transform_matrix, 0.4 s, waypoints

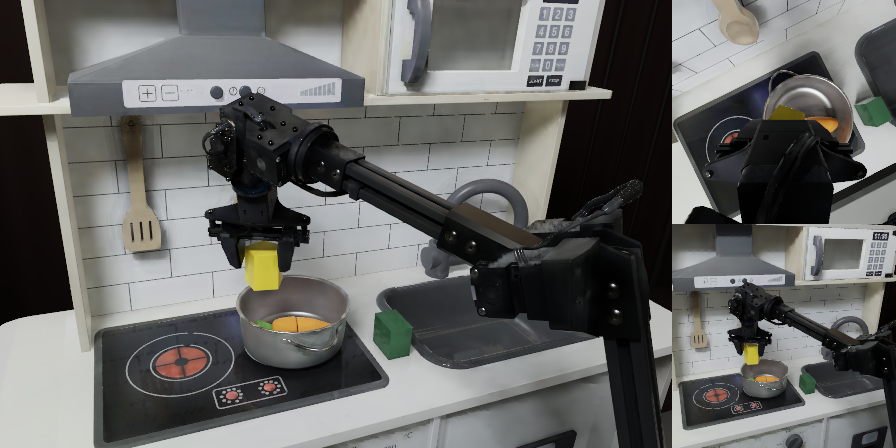R 383 136 110, 31 -18 -93, -49 -87 0, 37. Camera -101 287 351, 83 -40 -38, -42 -91 4
matrix: 0.811 -0.493 0.314 0.383 -0.459 -0.870 -0.179 0.136 0.361 0.001 -0.932 0.110; gripper: 0.037

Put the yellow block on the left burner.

matrix: 0.818 -0.487 0.305 0.380 -0.451 -0.873 -0.184 0.203 0.356 0.013 -0.934 0.104; gripper: 0.000
